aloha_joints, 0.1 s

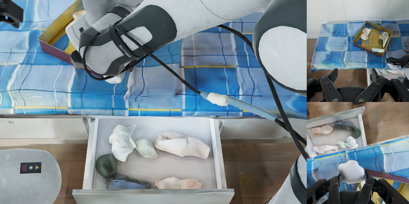R joints 48 7 -2 -130 -6 145 -118, 401 118 130, 14 6 -99, 20 98 8, 57. L joints 9 -64 4 -163 -3 127 12, 347 338 344, 48 0 -88, 0 -100 0, 89. Camera -199 -3 851, 57 1 -82, 2 -100 0
[0.151, -1.117, 0.063, -2.847, -0.044, 2.218, 0.204, 0.99, 0.830, 0.118, -0.030, -2.278, -0.111, 2.531, -2.057, 0.64]

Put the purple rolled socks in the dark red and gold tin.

[0.151, -1.117, 0.063, -2.847, -0.044, 2.218, 0.204, 0.99, 0.809, 0.198, -0.051, -2.146, -0.099, 2.465, -2.044, 0.19]
